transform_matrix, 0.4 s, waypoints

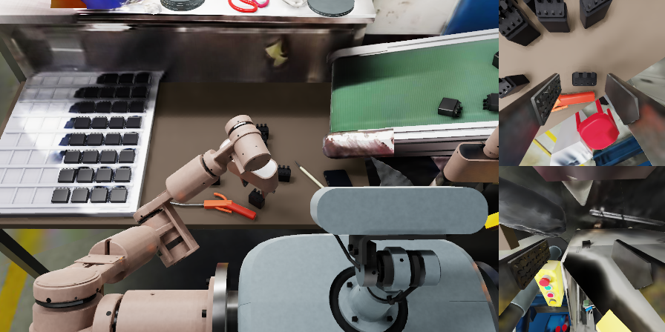R 425 -422 110, 1 -2 -100, -3 -100 2, 82. L 457 121 86, 16 -12 -98, -58 -82 0, 57. Camera -140 137 1041, 57 0 -82, 0 -100 0
right matrix: 0.999 -0.034 0.008 0.425 -0.034 -0.999 -0.016 -0.422 0.009 0.015 -1.000 0.110; gripper: 0.082
left matrix: 0.801 -0.577 0.160 0.457 -0.564 -0.817 -0.118 0.121 0.199 0.004 -0.980 0.086; gripper: 0.057

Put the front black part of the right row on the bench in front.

right matrix: 0.999 -0.033 0.008 0.425 -0.033 -0.999 -0.016 -0.422 0.008 0.016 -1.000 0.110
left matrix: 0.802 -0.574 0.167 0.551 -0.563 -0.819 -0.109 0.110 0.199 -0.006 -0.980 0.092; gripper: 0.058
